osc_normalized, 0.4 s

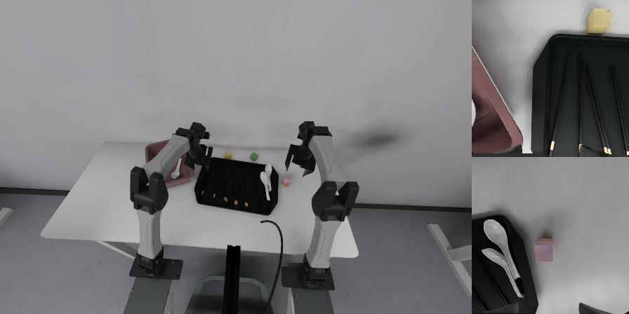R 400 -271 166, 17 -2 -98, -31 -95 -4, 74. L 415 180 128, 27 -9 -96, -8 -99 7, 70. Camera -100 -10 883, 62 2 -78, 6 -100 2

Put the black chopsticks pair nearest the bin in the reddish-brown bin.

[0.000, 0.000, 0.000, 0.000, 0.000, 0.000, -0.99, -0.011, -0.211, -0.201, 0.050, 0.103, -0.114, -0.97]
